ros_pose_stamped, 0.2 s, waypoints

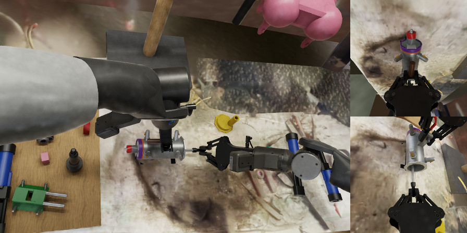R 391 -114 28, 36 71 -61, 86 0 51, 8. L 394 7 86, 0 -27 -96, 100 0 0, 18. Camera 154 193 707, 43 -30 -85, -11 -95 28
right_pose: {position: {x: 0.3909, y: -0.1142, z: 0.0283}, orientation: {x: -0.559, y: -0.702, z: -0.433, w: 0.091}}
right_gripper: {position: 0.0084}
left_pose: {position: {x: 0.3942, y: 0.0075, z: 0.0863}, orientation: {x: 0.701, y: 0.701, z: -0.095, w: 0.095}}
left_gripper: {position: 0.0179}

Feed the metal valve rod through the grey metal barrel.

right_pose: {position: {x: 0.3907, y: -0.1047, z: 0.0283}, orientation: {x: -0.563, y: -0.701, z: -0.429, w: 0.089}}
right_gripper: {position: 0.0055}
left_pose: {position: {x: 0.3944, y: 0.0079, z: 0.0862}, orientation: {x: 0.698, y: 0.704, z: -0.095, w: 0.091}}
left_gripper: {position: 0.0000}
